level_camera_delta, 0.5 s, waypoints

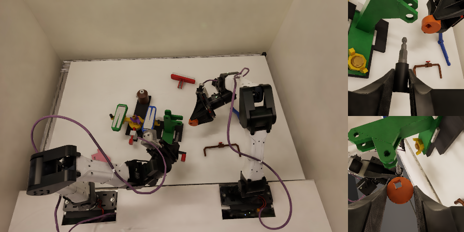R 78 824 465, -89 35 -30, 38 92 -5, 40. L -7 832 349, 34 29 89, 77 -64 -8, 21. Camera 945, -1 86 51, 100 1 0

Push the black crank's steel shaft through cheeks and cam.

R500500500500500500488 L504489514502494490485
